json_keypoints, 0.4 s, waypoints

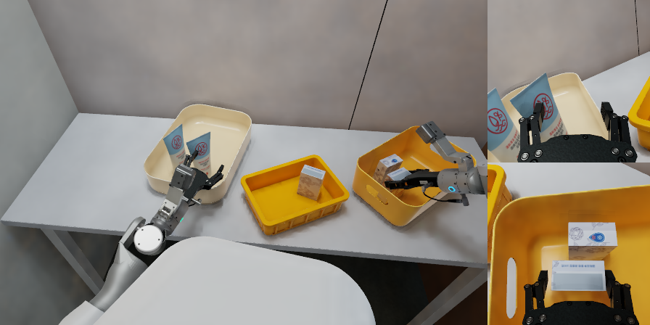R 601 -403 89, 60 37 -71, 52 -85 0, 71. L 589 121 141, 91 -39 9, -36 -89 -29, 72. Camera -13 -10 769, 69 4 -72, 6 -100 0
{"right": {"points": [528.9, -447.4, 173.8, 577.4, -364.0, 89.0, 624.9, -442.0, 88.7]}, "left": {"points": [478.7, 168.6, 130.4, 572.1, 80.2, 127.7, 604.9, 162.4, 154.3]}}

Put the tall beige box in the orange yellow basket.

{"right": {"points": [539.8, -420.5, 253.3, 572.3, -331.2, 168.5, 631.2, -393.0, 168.9]}}
